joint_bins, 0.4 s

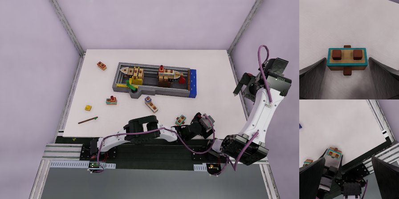R joints -30 74 89 -77 1 2, 216 -432 260, 42 -25 -87, -52 -85 -1, 86. L joints -80 143 89 43 -23 -5, 173 -315 20, 53 -82 -19, -84 -54 0, 78. Camera -168 6 935, 48 2 -88, 2 -100 -2

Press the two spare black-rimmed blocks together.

128 128 128 128 128 128 254 127 129 128 128 127 128 230
